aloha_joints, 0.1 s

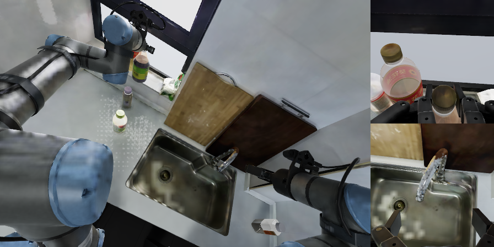R joints -73 -55 -112 -77 83 15, 377 -338 258, 45 0 -89, -1 -100 0, 88. L joints -78 -110 -86 -21 77 8, 809 252 235, 81 -6 -58, -7 -100 0, 28. Camera 141 74 695, 58 -19 -79, 20 -91 37
[-1.357, -1.912, -1.505, -0.361, 1.341, 0.148, 0.32, -1.277, -0.959, -1.954, -1.346, 1.442, 0.267, 1.00]

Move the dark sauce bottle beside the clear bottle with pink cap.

[-1.291, -1.859, -1.562, -0.358, 1.295, 0.184, 0.00, -1.277, -0.959, -1.954, -1.346, 1.442, 0.267, 1.00]
